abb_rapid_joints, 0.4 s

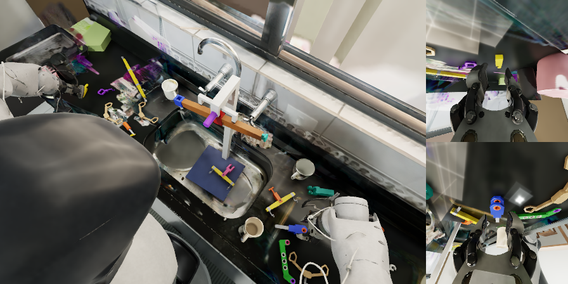R joints 43 -54 -78 -81 106 45 32, 427 -356 53, -9 14 -99, -87 -48 1, 44. L joints -58 -26 124 -69 128 18 9, 312 757 51, 42 24 -87, -48 88 1, 33. Camera 149 -174 931, 35 28 -89, 62 -78 0
T_ROB_R: MoveAbsJ [43.4,-54.0,-77.9,-80.7,106.5,45.2,31.9], vmax, fine, tool0;
T_ROB_R: g_MoveTo 43.6;
T_ROB_L: MoveAbsJ [-58.0,-26.0,123.9,-69.2,128.0,18.4,9.4], vmax, fine, tool0;
T_ROB_L: g_MoveTo 33.0;

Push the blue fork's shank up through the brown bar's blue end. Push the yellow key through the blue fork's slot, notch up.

T_ROB_R: MoveAbsJ [44.2,-57.5,-82.6,-80.7,110.0,41.8,33.4], vmax, fine, tool0;
T_ROB_R: g_MoveTo 44.6;
T_ROB_L: MoveAbsJ [-55.1,-23.2,121.0,-65.4,129.7,20.6,9.5], vmax, fine, tool0;
T_ROB_L: g_MoveTo 33.6;
